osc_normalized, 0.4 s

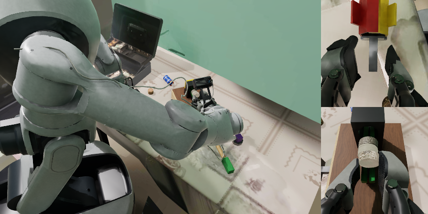R 471 -39 108, 8 93 -35, 100 -9 0, 23. L 192 24 19, 15 -69 -71, -98 -20 0, 32. Camera 70 -662 844, 24 63 -74, 93 -36 0

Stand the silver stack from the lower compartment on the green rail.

[0.000, 0.010, -0.004, -0.001, 0.000, 0.001, 0.86, 0.006, 0.002, 0.007, -0.001, -0.005, 0.002, 0.48]
